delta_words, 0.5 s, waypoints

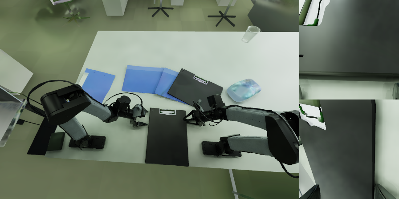R 211 696 223, -82 58 -1, 57 81 -13, 49. L -38 713 247, 86 51 -5, -5 -1 -100, 82. Camera 727, -2 89 47, 100 2 0

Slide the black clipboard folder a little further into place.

R right 6 down 6 away 23 tipaway 5 cw 2 tipright 3 open 1 L down 2 near 4 cw 1 open 1
